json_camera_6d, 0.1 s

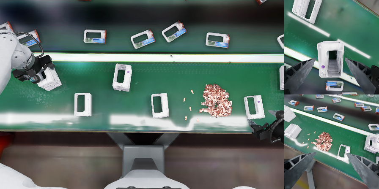R 414 77 819, -20 -35 92, 93 -35 7, 82. L -402 -90 936, 0 18 98, -89 45 -8, 83. Camera 1000, 0 -18 -98
{"right": {"position": [0.414, 0.077, 0.819], "rotation": [-0.296, -0.869, -0.396, 0.934, -0.350, 0.070], "gripper": 0.082}, "left": {"position": [-0.402, -0.090, 0.936], "rotation": [0.457, 0.875, -0.158, -0.889, 0.451, -0.079], "gripper": 0.083}}

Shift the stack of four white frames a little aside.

{"right": {"position": [0.414, 0.077, 0.819], "rotation": [-0.296, -0.869, -0.396, 0.934, -0.350, 0.070], "gripper": 0.082}, "left": {"position": [-0.403, -0.084, 0.958], "rotation": [0.460, 0.873, -0.163, -0.888, 0.452, -0.085], "gripper": 0.080}}
